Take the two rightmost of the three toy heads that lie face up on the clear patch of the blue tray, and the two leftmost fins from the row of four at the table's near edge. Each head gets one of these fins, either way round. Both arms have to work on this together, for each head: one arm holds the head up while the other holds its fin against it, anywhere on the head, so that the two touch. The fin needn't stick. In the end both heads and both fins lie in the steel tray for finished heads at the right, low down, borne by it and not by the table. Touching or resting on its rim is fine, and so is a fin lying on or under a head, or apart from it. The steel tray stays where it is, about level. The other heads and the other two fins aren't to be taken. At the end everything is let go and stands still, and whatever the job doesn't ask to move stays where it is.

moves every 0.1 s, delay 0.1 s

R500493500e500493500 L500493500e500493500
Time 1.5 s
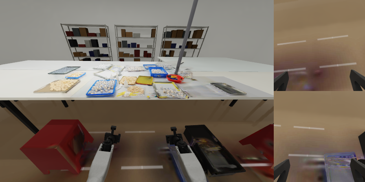C531 R586689362507562578599486502089e578657211 L450691365498562578599512494089e451657214 E500531

R501487500e501486500 L501486501e500486501
R502480500e501481500 L501479501e500481501
R502479501e502480500 L501478501e500480501
R501479500e501478500 L501477501e499478501
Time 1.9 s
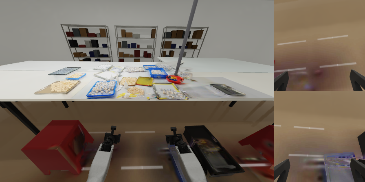C531 R585688362506562578599487504089e580656211 L448690362496562578599512496089e453656211 E500531

R502478500e502478500 L501477501e499478501
R501478500e502478500 L502477501e500478501
R501478501e501478500 L502478501e500478501
R502479500e501478500 L501478501e500478501
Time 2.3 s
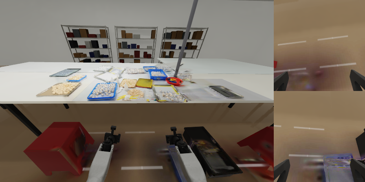C531 R583685363506562578599487503089e576653211 L446687364497562578599512495089e450653213 E500531

R502479500e502477500 L501478501e500478500
R502479500e502478500 L501478501e500478501
R502479500e502478500 L501477501e500478501
R502479500e502478500 L501477501e500478501
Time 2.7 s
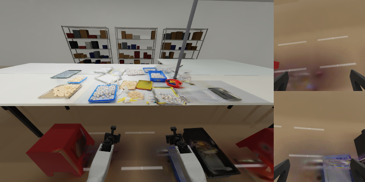C531 R587687360507562578599487502089e579655209 L450689363497562578599512494089e452655212 E500531

R502478500e502478501 L502478501e500478501
R502478500e502477500 L501478501e500478500
R502479500e502477501 L501478501e499478500
R502479500e502477500 L502477501e499478501
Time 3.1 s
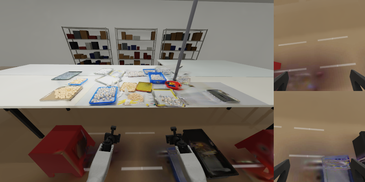C530 R583689364506562578599487503089e576658213 L446691366497562578599512495089e450657214 E500531

R502479500e501478500 L501477501e500478500
R502479500e501478500 L501478501e500478501
R502479500e502478500 L501478501e500478501
R501479500e502478500 L501478501e500478501
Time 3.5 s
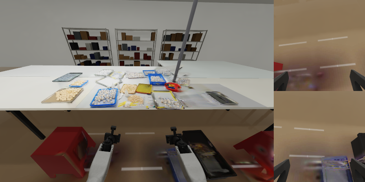C530 R585684359506562578599487503089e578653208 L448687361497562578599512495089e452653210 E500531

R502479500e502478500 L501478501e500478501
R503479500e502477500 L502478501e500478500
R502479500e502477500 L502478501e500477501
R501478500e501477500 L501477501e500478500
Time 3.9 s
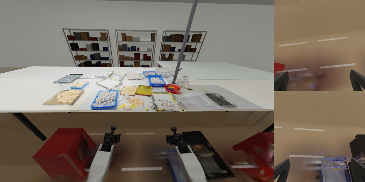C531 R584689360507562578599487502089e577658209 L448692363497562578599512494089e450658211 E500531

R501478500e501478500 L500477501e499478501
R502479500e501478500 L501477501e500478501
R501479500e501478500 L501477501e500478501
R501478500e501478500 L501478501e500478501
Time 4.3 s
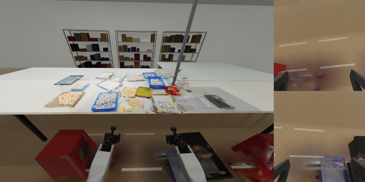C531 R585686362507562578599487502089e577654211 L448688365497562578599512494089e450654213 E500531

R501478500e501478500 L501478501e500478501
R502479500e501478501 L500477501e500478501
R502479500e501478500 L501477501e500478501
R501479500e501478500 L501478501e500478501
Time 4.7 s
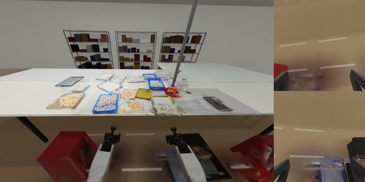C531 R581689362507562578599487501089e573658211 L445691366498562578599512494089e446658214 E500531

R501479500e501477500 L501478501e500478500
R501479500e501477500 L501477501e500477501
R502478500e501477500 L501477501e500478501
R502478500e501478500 L500477501e500478501
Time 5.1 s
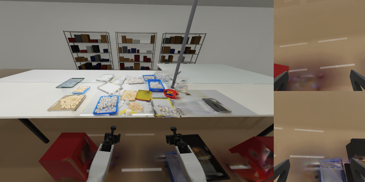C531 R585686363506562578599487503089e579655212 L449689365497562578599512495089e452655214 E500531

R501478501e502478500 L501478501e500478501
R500479500e501478500 L500477501e499478500
R501478500e501478500 L500477501e499478500
R501478500e501478500 L500477501e500478500
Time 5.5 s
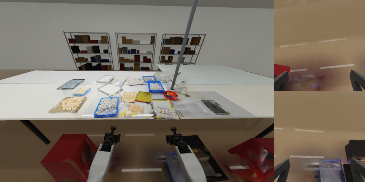C532 R584695362507562578599487501089e575664211 L448698365498562578599512494089e449664214 E500531

R502479500e502478500 L501478500e500478500
R502479500e501478500 L501478500e500478500
R502479500e501478500 L500478501e500478500
R501479500e501477500 L500478501e500478501
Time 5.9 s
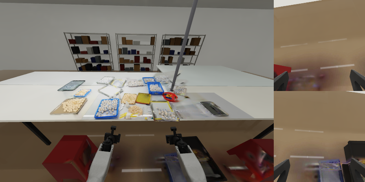C531 R583689363506562578599487502089e576658212 L447691365497562578599512495089e450657214 E500531

R501478500e501477500 L501477501e500477500
R501478500e501478500 L501477500e500478500
R501478500e501478500 L500477500e500478500
R502479500e501478500 L500478501e500478501
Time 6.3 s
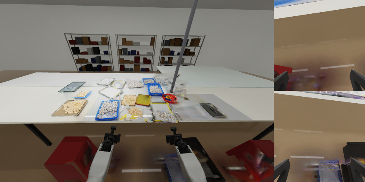C531 R581684365507562578599487502089e573653214 L445687368498562578599512494089e447653217 E500531

R502479500e501478500 L501478501e500478501
R501479500e501478500 L501478501e500478501
R500479500e501478500 L501477501e500478500
R501478500e502477500 L500477501e500478500
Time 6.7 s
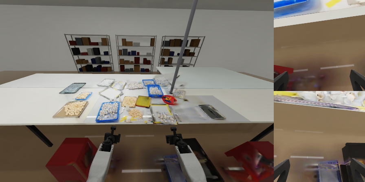C531 R583691364507562578599487502089e575660213 L447694367497562578599512494089e449660216 E500531

R501478500e501477500 L500478500e500478500
R501478501e501478501 L500478500e500478500
R501478500e500478500 L501478500e500478500
R501478500e501478500 L500477500e500478500
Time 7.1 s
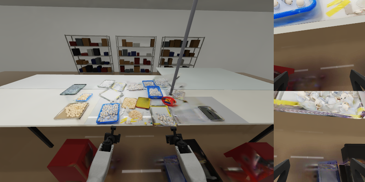C531 R584688361507562578599487502089e576657210 L448690364497562578599512494089e450657213 E500531

R501484500e501483500 L500483500e500484500
R501491500e501491500 L500491501e500491500
R501497500e500496500 L500497500e500496500
Re500497500 Le500497500
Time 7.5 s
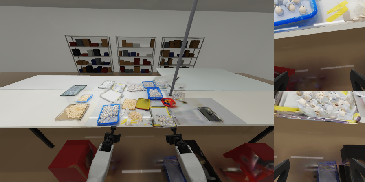C531 R583690361507562578599487501089e574659210 L446692365498562578599512493089e447658213 E500531

Re500497500 Le500497500
Re501497500 Le500498501
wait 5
R500492500e500492500 L500492500e500492500
R500485500e500485500 L500485500e500485501
R500480500e500480500 L500479500e500480500
R500478501e500478500 L500478500e500478500
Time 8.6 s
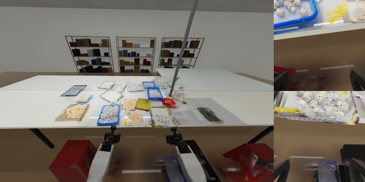C531 R583689364506562578599487503089e577658213 L447691365497562578599512495089e451658214 E500531

R500478500e500478500 L500478500e500478500
R500477500e500478500 L500478500e500478500
R500478500e500478500 L500478500e500478500
R500478500e500478500 L500478501e500478500
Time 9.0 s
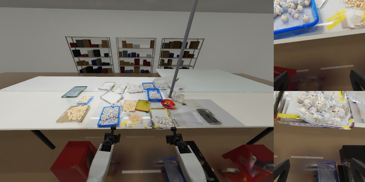C531 R588689364507562578599487502089e581658213 L451691366497562578599512495089e454658215 E500531

R500478500e500478500 L500478500e500478500
R500478500e500478500 L500478500e500478500
R500478500e500478500 L500477500e500478500
R500478500e500478500 L500477500e500478500
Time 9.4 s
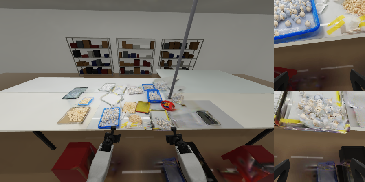C531 R586689364507562578599487502089e578657213 L449690367497562578599512495089e452657215 E500531

R500478500e500478500 L500478500e500478500
R500478500e500477500 L500478500e500477500
R500478500e500477500 L500478500e500477500
R500478500e500478500 L500478500e500478500
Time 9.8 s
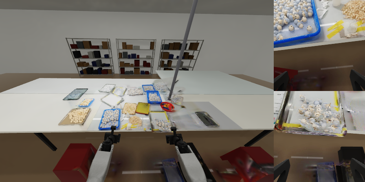C531 R586689361507562578599487502089e578657210 L449690364497562578599512494089e452657212 E500531

R500477500e500478500 L500478500e500478500
R500478500e500478500 L500478500e500478500
R500478500e500478500 L500478500e500478500
R500478500e500478500 L500477500e500478500
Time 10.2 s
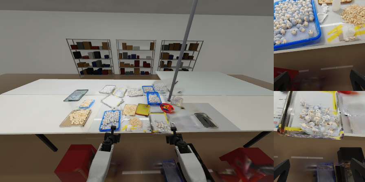C531 R585686358508562578599487501089e576654208 L449688363498562578599512493089e449654211 E500531

R500478500e500478500 L500477500e500478500
R500478500e500478500 L500478500e500478500
R500478500e500478500 L500478500e500478500
R500478500e500478500 L500478500e500478500
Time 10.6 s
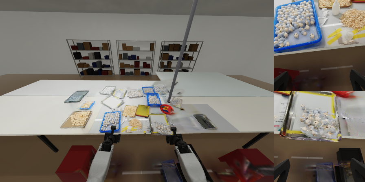C531 R582693365507562578599487502089e575661214 L446695367497562578599512494089e448661216 E500531

R500478500e500478500 L501478500e500478500
R500478500e500478500 L500478500e500478500
R500478500e500478500 L500478501e500478501
R500483500e500483500 L500483500e500483500
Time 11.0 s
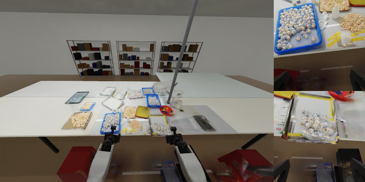C530 R579686365507562578599487502089e572656214 L443688367497562578599512494089e445656216 E500531

R500490500e500490500 L500490500e500490500
R500496500e500495500 L500497500e501495500
Re500497500 Le501497500
Re500497500 Le500497500
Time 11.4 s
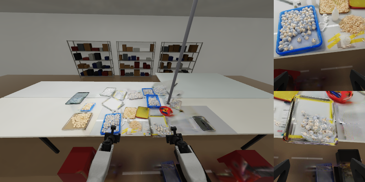C531 R585687363507562578599487502089e577656212 L448689366497562578599512494089e450656215 E500537

Re500497500 Le500497500
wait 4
E499654
E499654
E499607
E500534
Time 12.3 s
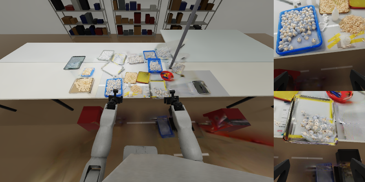C555 R587681360507562578599487502089e579651209 L451683363498562578599512494089e453650212 E500557

hold
hold
B505501500
B510502499
B514503499
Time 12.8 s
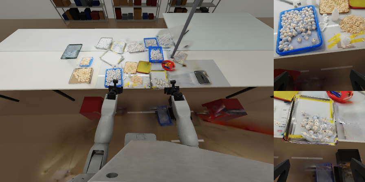C562 R585681359508562578599487501089e575650208 L448683363498562578599512493089e449650212 E500562

B518504500
B519505500
B520505500
B520505500
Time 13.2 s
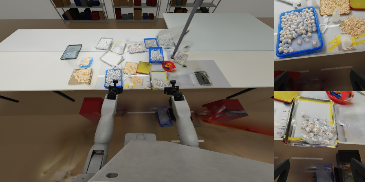C562 R586681361507562578599487502089e577650210 L449683364498562578599512494089e451650213 E500562

B520505500
B520505500
B520505500
B520505500
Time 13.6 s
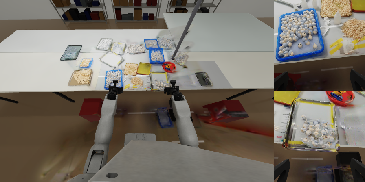C562 R586684360506562578599487502089e579653209 L450686363497562578599512495089e453653211 E500562

B520505500
B519504500
B519504500
B519504500
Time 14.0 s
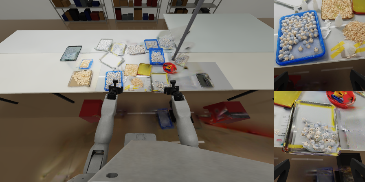C561 R586681359507562578599487502089e579651208 L450683361497562578599512495089e452650210 E500562

B519505500
B520505500
B520505500
B520505500
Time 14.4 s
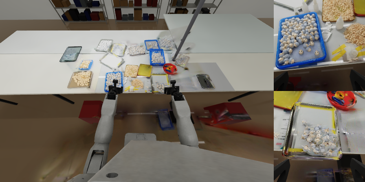C562 R587681360507562578599487502089e579651209 L450683363497562578599512494089e452650212 E500562

B520505500
B520505500
B520505500
B520505500
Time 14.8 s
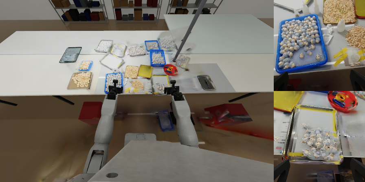C560 R584680366506562578599487504089e579650215 L448682367496562578599512496089e452649216 E500562

B520505500
B519504500
B519504500
B519504500
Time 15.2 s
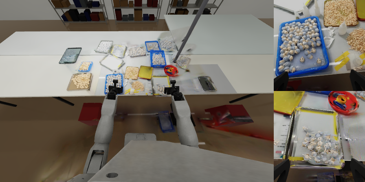C561 R585684365507562578599487502089e578654214 L448686367497562578599512495089e451653216 E500562

B520505500
B520505500
B520505500
B520505500
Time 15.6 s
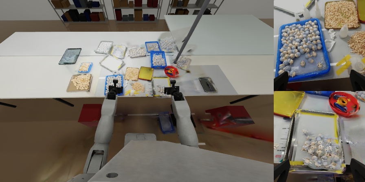C562 R587682361507562578599487502089e579651210 L450684364497562578599512494089e452651213 E500562

B520505500
B519505500
B519505500
B519505500
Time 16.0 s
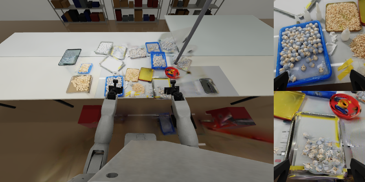C562 R585681362508562578599487501089e576651211 L448684366498562578599512493089e449651215 E500562

B520505500
B520504500
B520504500
B520504500
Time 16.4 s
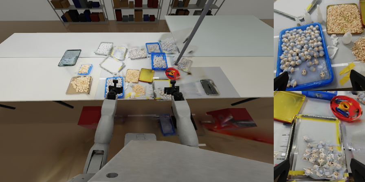C563 R583683356508562578599487501089e574652205 L447685360498562578599512493089e447652209 E500562

B520505500
B520505500
B520505500
B520505500
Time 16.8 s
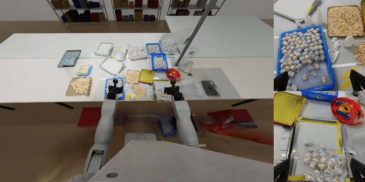C561 R577679362507562578599487502089e570649211 L441681364497562578599512494089e443648213 E500562

B519505500
B519505500
B519505500
B520505500
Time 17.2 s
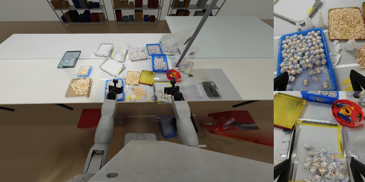C562 R583680360508562578599487501089e574649209 L447682364498562578599512493089e448649213 E500562

B520505500
B520505500
B520504500
B520504500
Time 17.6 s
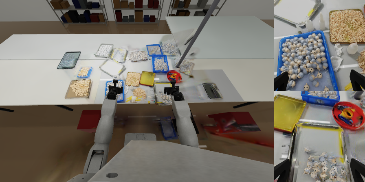C561 R584681362507562578599487502089e576650211 L447683365497562578599512494089e450650214 E500562

B520504500
B520505500
B520505500
B519505500
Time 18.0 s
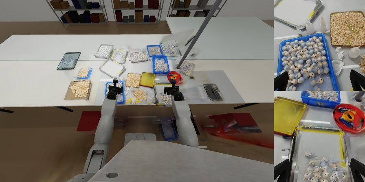C562 R583677363507562578599487502089e575646212 L446679366497562578599512494089e448646214 E500562

B519505500
B519505500
B520505500
B520505500
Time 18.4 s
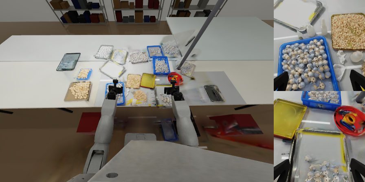C561 R584683367507562578599487502089e576652216 L447685370497562578599512494089e449652218 E500562

B520505500
B520505500
B520504500
B520504500
